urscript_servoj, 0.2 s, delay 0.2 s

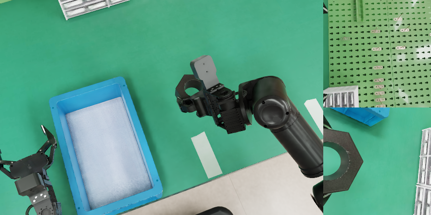R joints -24 -24 20 -106 -81 72 -57, 532 -147 165, 63 11 -77, 17 -99 0, 86. L joints 10 22 -2 -108 15 -2 15, 545 315 266, 98 9 17, 10 -99 -7, 107. Camera 164 82 1089, 36 -13 -92, -34 -94 0
servoj([-0.4233, -0.4170, 0.3476, -1.8482, -1.4150, 1.2482, -0.9920]) # right
rq_move(50) # right
servoj([0.1742, 0.3885, -0.0426, -1.8870, 0.2671, -0.0290, 0.2559]) # left
rq_move(0) # left

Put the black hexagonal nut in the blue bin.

servoj([-0.5135, -0.3815, 0.4974, -1.8178, -1.3819, 1.2560, -0.9069]) # right
rq_move(147) # right
servoj([0.1742, 0.3902, -0.0433, -1.8870, 0.2683, -0.0290, 0.2571]) # left
